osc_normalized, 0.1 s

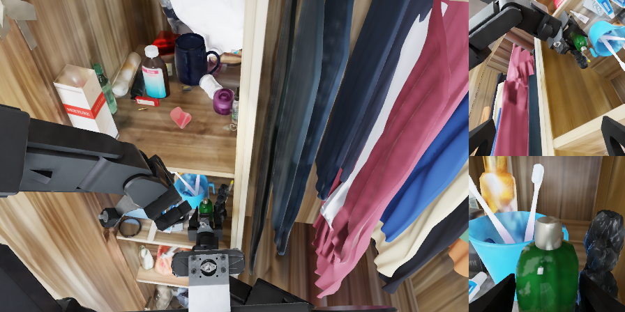R 480 22 87, 100 0 -1, 0 -100 1, 50. L 290 77 421, 26 -29 -92, 86 51 8, 87. Camera -85 -9 977, 66 -6 -75, -5 -100 3

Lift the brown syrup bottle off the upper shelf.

[0.000, 0.001, 0.003, 0.000, 0.000, 0.000, -0.01, 0.000, 0.000, 0.000, 0.000, 0.000, 0.000, -0.75]
